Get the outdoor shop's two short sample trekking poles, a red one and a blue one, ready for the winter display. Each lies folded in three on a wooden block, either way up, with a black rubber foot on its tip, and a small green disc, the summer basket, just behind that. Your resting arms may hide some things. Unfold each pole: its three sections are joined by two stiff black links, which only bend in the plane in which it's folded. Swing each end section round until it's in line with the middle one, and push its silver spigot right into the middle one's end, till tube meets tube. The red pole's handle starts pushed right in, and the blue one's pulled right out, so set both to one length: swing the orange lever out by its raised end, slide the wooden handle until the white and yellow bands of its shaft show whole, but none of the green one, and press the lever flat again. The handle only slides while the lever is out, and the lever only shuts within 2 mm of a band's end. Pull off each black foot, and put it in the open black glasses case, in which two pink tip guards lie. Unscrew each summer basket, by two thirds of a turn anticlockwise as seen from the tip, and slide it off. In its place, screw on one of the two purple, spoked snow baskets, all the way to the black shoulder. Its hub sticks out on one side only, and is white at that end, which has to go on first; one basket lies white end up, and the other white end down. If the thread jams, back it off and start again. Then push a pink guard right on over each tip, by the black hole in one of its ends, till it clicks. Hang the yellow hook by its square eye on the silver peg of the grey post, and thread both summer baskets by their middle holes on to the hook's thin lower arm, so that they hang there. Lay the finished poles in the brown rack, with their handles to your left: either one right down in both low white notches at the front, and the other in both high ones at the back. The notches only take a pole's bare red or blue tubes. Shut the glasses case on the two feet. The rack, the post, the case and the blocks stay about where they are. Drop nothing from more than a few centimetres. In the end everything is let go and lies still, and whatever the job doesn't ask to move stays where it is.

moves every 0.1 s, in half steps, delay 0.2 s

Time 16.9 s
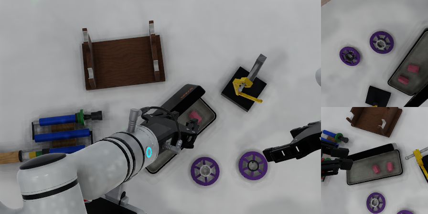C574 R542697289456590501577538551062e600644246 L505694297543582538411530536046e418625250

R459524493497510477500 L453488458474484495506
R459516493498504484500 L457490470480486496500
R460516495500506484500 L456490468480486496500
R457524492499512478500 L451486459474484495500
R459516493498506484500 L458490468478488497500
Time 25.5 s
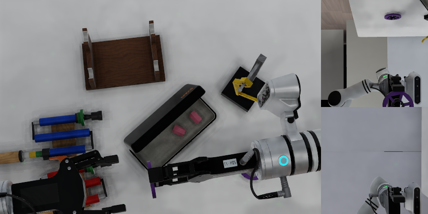C574 R494676275401501484501600500051e586653242 L484675273599500516484500599061e417643222

hold
hold
hold
hold
hold
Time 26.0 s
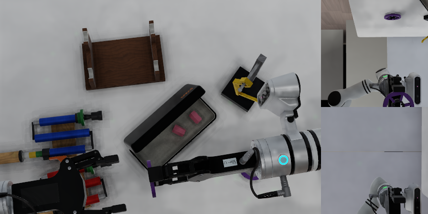C574 R494676275401501484501600500051e586653242 L484675273599500517483500599061e417643221

L520500503500500502500
L534500504499498504500
L536500503499498506500
L528502502
L524500501501500504500
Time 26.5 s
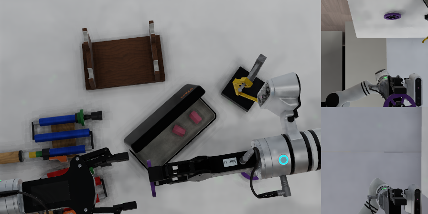C574 R494676275401501484501600500051e587653242 L489675274598503517482501598061e418645218

L516500500
L512500500
L512502500
L514502500
L514502500
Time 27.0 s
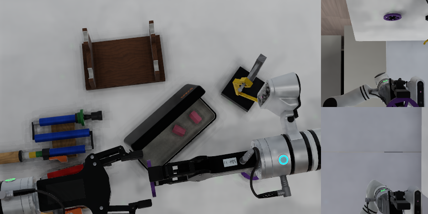C574 R494676275401501484501600500051e587653242 L493675274598505518482500598061e418646215

L514500500
L512500500
L506502499500500500479
L502502498500500500479
L500500498500500500486
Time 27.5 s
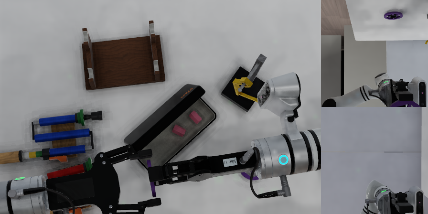C574 R494676275401501484501600500051e587653242 L496675275598505518482500598058e419646215

L500500498500500500490
L500500498500500500490
L500500498500500500490
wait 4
R500500500500500500514
R500500500500500500512
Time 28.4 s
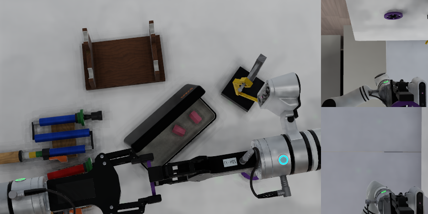C574 R494676275401501484501600500051e587653242 L496676275598505518482500598051e420646215

R500500500500500500509
hold
hold
hold
hold
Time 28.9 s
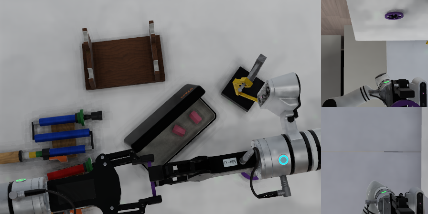C574 R494676275401501484501600500061e587652242 L496676274598505518482500598051e420646215

R530500504
R559500510
R575500514
R550498506
R542484517503506490463 L506514501496500514490
R547470528506510481463 L512526502493500527490
R543480526506510483474 L508524501497498524490
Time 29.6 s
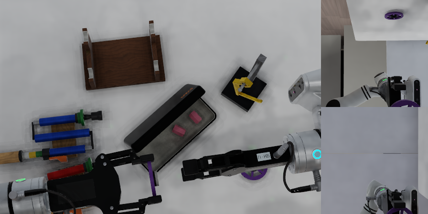C574 R507674277401503485503600500050e594649243 L496676274598508518482501598051e419646214

R543482526506510481493 L506526501497498526490
R551474531507512477500 L510532499494498531490
R545480528506510483500 L506522503499500524490
R543484524506508481500 L506524503497500524490
R549474528507510477500 L510530501494498530490
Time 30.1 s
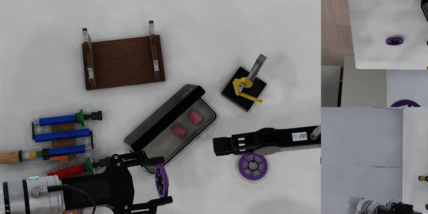C574 R517668284402518494518598504025e604644238 L499682274594530518481501598051e415643210

R543478526506510483500 L508520501499500524490
R543480526504510480500 L506524503497500526490
R549472530507510477500 L510530501494500530490
R543478526508508481500 L510520501499502524490e493492523
R543482524506508481500 L506522503499500524490
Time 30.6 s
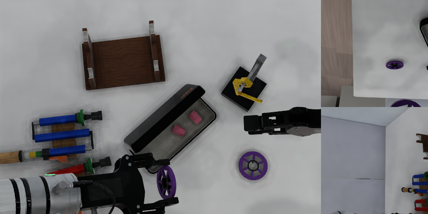C574 R529660292407536504537593507025e614635237 L502689274583553516479504598051e411640214

R551474529505512478500 L512526502496500530490
R541476527506510483500 L512518502499502524490
R519494508503504490500 L509522505501502526490
R504502499 L512532500494500533490
L520530501495504536490
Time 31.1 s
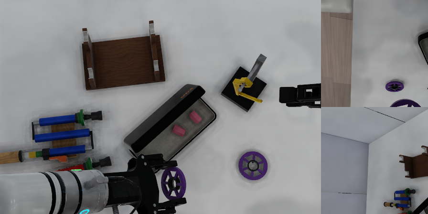C574 R537655298413548512549587508025e620626237 L503695275570570515477503597051e411638223

L520530501495504538490
L520532499495504538490
L522532499493504537490
L520532499493502537490
L520530499493502537490
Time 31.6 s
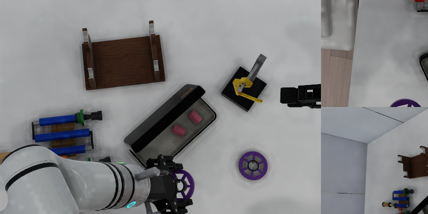C574 R537655297413549513550586508025e620626237 L506704275541591509475502597051e426636244

L521538497493502537490
L521544497491502537490
L519556494492502531490e602470535
L517564494495502526490e590474521
L512558500496502520490
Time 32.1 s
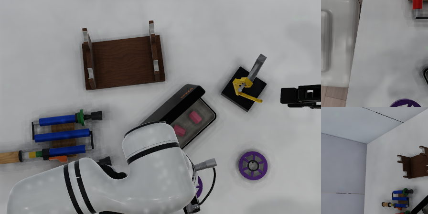C574 R537655297414549513550586508025e620626237 L510716275509600502473501596051e450632256

L512550498497502510490
L509548495
L504532497e514492504
L502514496e509482511
L501502504502500500514
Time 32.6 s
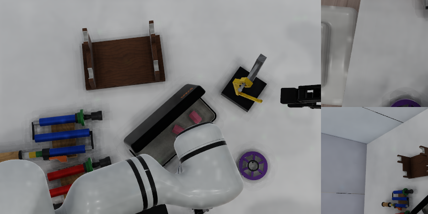C574 R537655297414549513550586508025e620626237 L511727275500600500474500597051e463630257

L497500506502500502512
L500500502500500500510
hold
hold
hold
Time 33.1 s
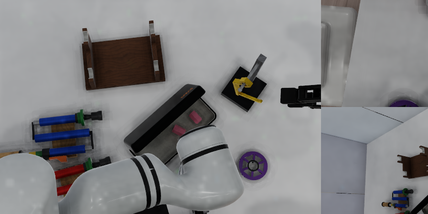C574 R537655297414549513550586508025e620626237 L511728275500600500474500597061e463628259

hold
L500470500
L498440500
L496434503
L473442507
L455446504e452458528
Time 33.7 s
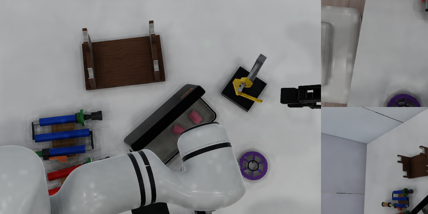C574 R537655297414549513550586508025e620626237 L512719274501600500474500597061e460625261

L453456504e453458524
L445476507
L429494503
L425500503
L427500503500498502461
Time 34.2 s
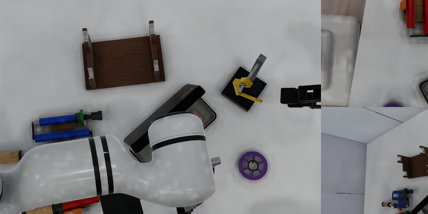C574 R537655297414549513550586508025e620626237 L502711274501600500475500597061e450619265

L425500503500500502461
L427502503502498502472
L427500503502498500491
L425500501
L427502503
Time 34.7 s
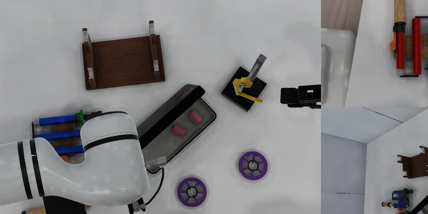C574 R537655297414549513550586508025e620626237 L484711274500600500475500597024e433617262

L429502501
L428500499
L432500499
L456500500
L466500500
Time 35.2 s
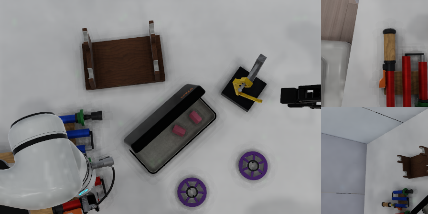C574 R537655297414549513550586508025e620626237 L465711274500600500475500597023e418615256

L468500498
L466500500
L474500501
L480500499
L484500500e490506487
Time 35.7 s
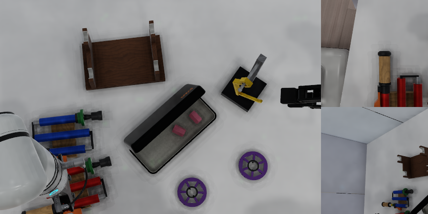C574 R537655297414549513550586508025e620626237 L458711274500600500475500597023e412613252

L486500500e491506489
L484502498
L484500500
L486500500
L490500501
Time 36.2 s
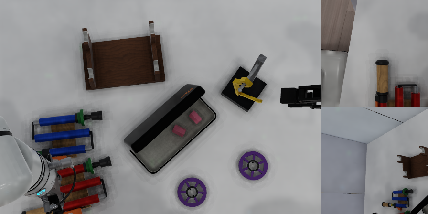C574 R537655297414549513550586508025e620626237 L454711274500600500474500597023e409613250

L494500499
hold
hold
hold
hold
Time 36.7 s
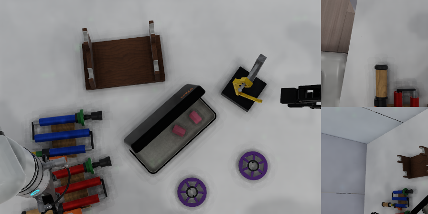C574 R537655297414549513550586508025e620626237 L453711274500600500474500597023e409613249

L500524500
L502542500
L502548496
L504538499
L500532498
L500524498
L500520498
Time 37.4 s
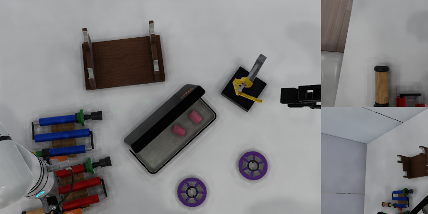C574 R537655297414549513550586508025e620626237 L453719275500600501474500597023e410617248

L502516498
L502516498
L502516498
L500516498
L500514498
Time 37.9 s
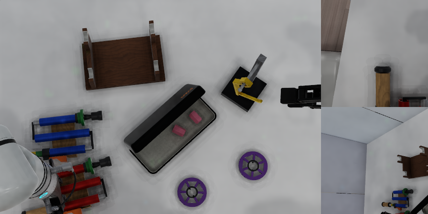C574 R537655297414549513550586508025e620626237 L453724275500600501474500597023e411620247

L500510498
L500504498498500500477
L500502498498500500477
L500502500500500500487
L500502500500500500487
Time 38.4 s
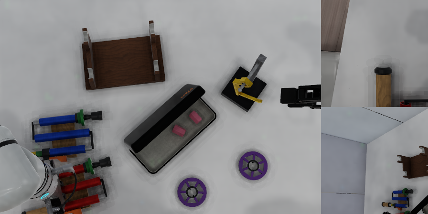C574 R537655297414549513550586508025e620626237 L453726274500600500474500597014e412621247

L500502500500500500486
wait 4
R491502507 L502470500
R482506512500498500500 L502440500
R476506515 L497424506
R483502510 L494454503
R480504512498498502500 L502456514498488498490
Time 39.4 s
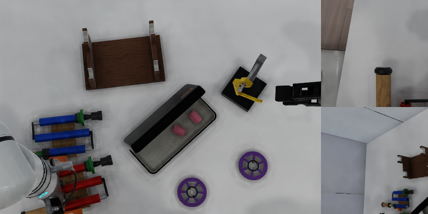C574 R535656299414549512550586508025e619626239 L454716274501600500474501597015e410617248

R474508515 L511444522495476493490
R474504515 L510448530497478494490
R472504517500498500500 L511462528495476491490
R467508520498496500500 L518468535493468489490
R461510521 L521468541494464487490
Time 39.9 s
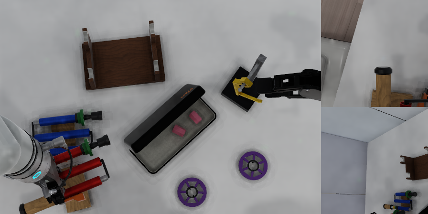C574 R530658302413549510550587507025e617627244 L456706278506600497461505592014e409611250

R461508523 L525470539492464487490
R461508521498496500500 L527472538492464485490
R461508521 L527472538492466485490
R461508521 L525472537492466487490
R461508521500496502500 L527472538492464487490
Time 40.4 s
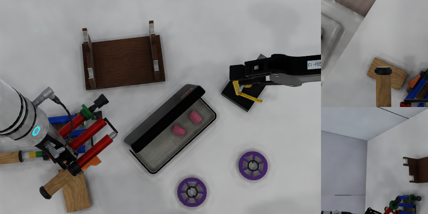C574 R521661308413550507550586507025e612629253 L462698289520598495433518572014e412610253

R461508521 L529472538492464485490e513508508
R459508521498496500500 L527472538492464485490
R459510521 L528472536492466487490
R459508521498496500500 L527472538494466487490
R461508519 L529470540494466485490
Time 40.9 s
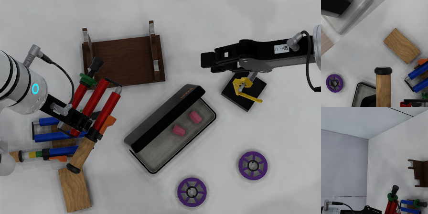C574 R513663312413549505550586507025e606630261 L468692299532595497418530548014e414610255

R459508519 L527470540492466485490
R474506511 L519482525495480491490
R476504511500496500500 L518484520497482492490
R476506513 L517482522495478491490
R473504509 L517482526497478492490
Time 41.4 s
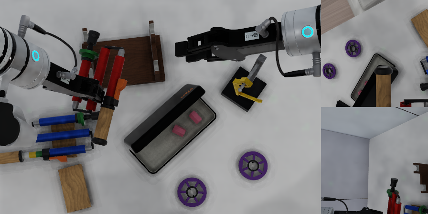C574 R505666318413550503550586507025e599630267 L473685307542591501411541522014e417609257

R485504504 L512490514499488494490
R487502506498498500500 L511490511499492494490
R487504506 L511490511497490496490
R483500504 L512490514499490496490
R488502502 L513490512499492496490
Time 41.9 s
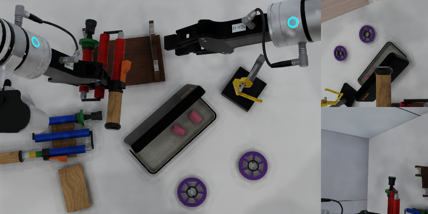C574 R501667320413550502550586507025e595629271 L476683311546589505412546510014e417609258

R488502502 L509490509499492496490
R489504505 L509490509499492496490
R489502505 L509492509499492496490
R492502503 L507494509499494496490
R494500501 L505496505
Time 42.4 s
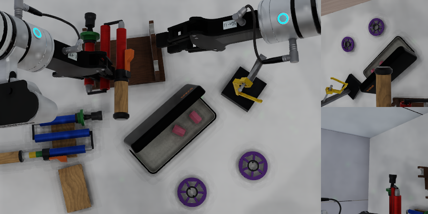C574 R498667321413550501550586507025e592629272 L477681314548587507413548501014e418609258

L504496502
L504496501
L504498501
L504498501
L504498501
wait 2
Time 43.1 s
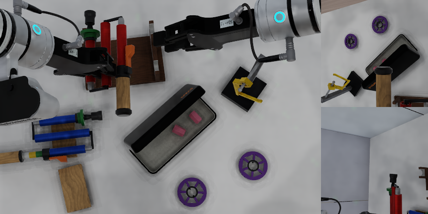C574 R498667321413550501550586507025e591629273 L478680315549587508413549500014e418609258

hold
R476514499500498502500
R456526498
R454524496
R462516499
R470514500
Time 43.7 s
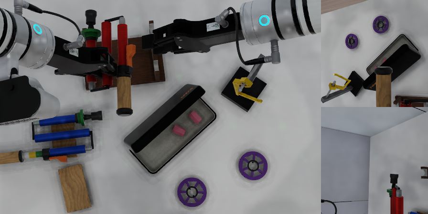C574 R492670321413549500549587507025e588630274 L478680315549587508413550500014e418609258

R474512497
R480510499
R486508500
R488506500
R488506498
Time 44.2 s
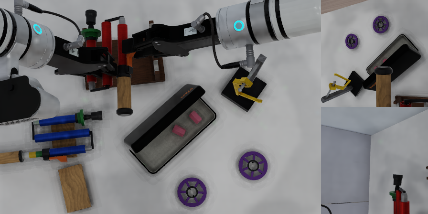C574 R486674321413549500549587508025e583632274 L478680315549587508413550500014e418609258

R488506498
R488506498
R488506500
R492502499
R496500499500500500475
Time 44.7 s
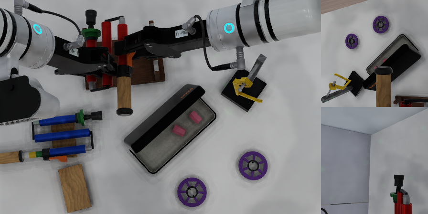C574 R483675321413549500549587508025e581632275 L478680315549587508413550500014e418609258

R500500500500500500475
R500500500498500500486
R500500500498500500486
R500500500500500500486
hold
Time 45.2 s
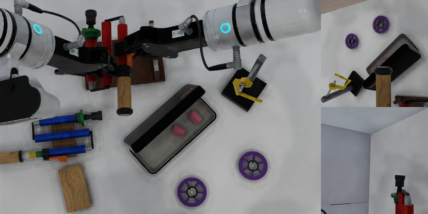C574 R482676321413549500549587507015e581632274 L478680315549587508413550500014e418609258

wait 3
R521488491 L500500498518530502490
R543478481 L500500498535562506490
R552474472 L502498498541572507490
R550476468498498500490 L502498498541572507490
R545482459 L502500496540572505490
R542484455 L502502496540572505490
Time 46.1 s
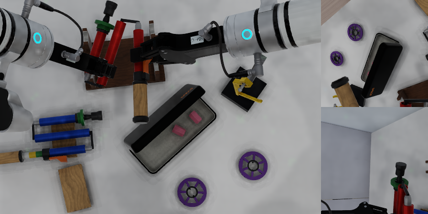C574 R490672316413549499549587508015e588633271 L478680315549587509421539548014e418609258

R535490448 L504502497539572507490
R527494443 L502502498539572507490
R518500440 L500502498539572507490
R512504439500500500490 L501502496539570507490
R502508438 L499502496539570507490
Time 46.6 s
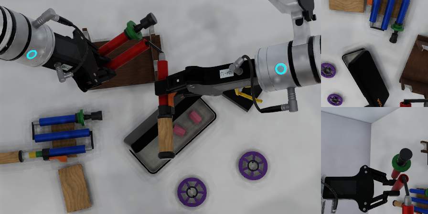C574 R497668302413549498549587508015e599635262 L478680315550586509472506596014e419609259

R494512437 L499502496539572507490
R483518441500500500490 L499504496539572509490
R477522445 L498504498539570509490e508510501
R466526449498498500490 L498504498539572507490e506512501
R460530453 L497506496539572507490
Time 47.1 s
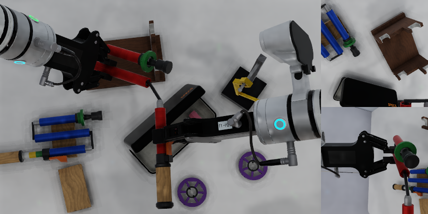C574 R496671286413550497549587509015e603639251 L479680315550586509538469587014e419610259

R452532462 L496504498539570507490
R449532469 L498502498539570507490
R468518484 L498502498522540505490
R471516492 L498502498520532504490
R467522494 L498500500526542505490
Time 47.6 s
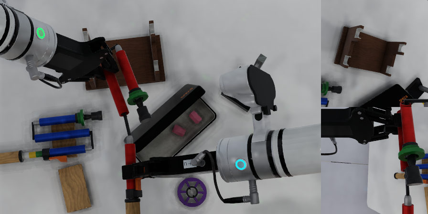C574 R485679276413550496549587508015e598645247 L478680315550586508581451531014e420611259

R462520495498500500490 L496502499524542505490
R476512499 L494502499514524504490
R489504507 L494502499504508502490
R496500516
R497498522
